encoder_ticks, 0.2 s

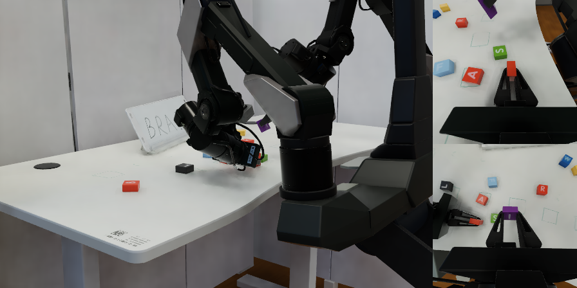R joints 63 123 -54 -18 -39 36, 280 2 91, 71 14 -69, 21 -98 1, 29. L joints -17 141 -25 -63 -59 56, 250 100 15, 0 -91 -41, -100 1 -1, 14. Camera -392 1036 283, 61 -77 -20, -78 -62 0
2764,3448,1429,1847,1600,2456,29,1858,3651,1766,1333,1376,2687,14

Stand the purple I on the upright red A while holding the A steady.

2845,3526,1379,1793,1473,2508,0,1858,3651,1766,1333,1376,2687,0
